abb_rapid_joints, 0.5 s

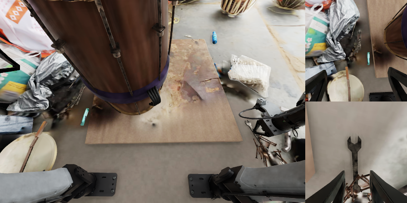R joints -48 102 62 -52 0 -63, 198 -448 36, -2 2 -100, 26 -96 -3, 41. L joints 40 89 110 -89 17 38, 270 392 324, 46 1 -89, -1 -100 -2, 98. Camera 57 1 550, 46 0 -89, 1 -100 0
T_ROB_R: MoveAbsJ [-48.1,102.0,62.1,-51.5,0.0,-63.2], vmax, fine, tool0;
T_ROB_R: g_MoveTo 40.8;
T_ROB_L: MoveAbsJ [40.2,89.0,110.4,-88.9,16.9,37.6], vmax, fine, tool0;
T_ROB_L: g_MoveTo 98.2;

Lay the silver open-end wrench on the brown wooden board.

T_ROB_R: MoveAbsJ [-48.3,104.1,59.6,-47.1,-0.2,-63.5], vmax, fine, tool0;
T_ROB_R: g_MoveTo 39.8;
